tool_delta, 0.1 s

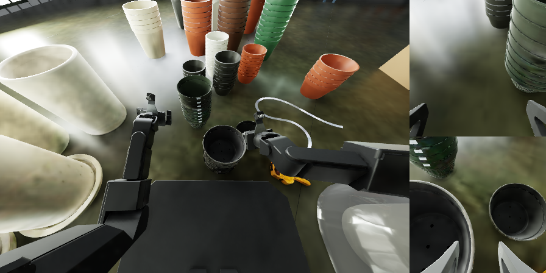R 193 443 267, -15 71 69, 98 -1 22, 41. L -235 438 396, -6 52 85, 99 14 -1, 99. Base. Camera 768, -1 86 50, 100 1 0

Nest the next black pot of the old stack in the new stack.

R500498500500500500502 L500500500500500500499 B500500500
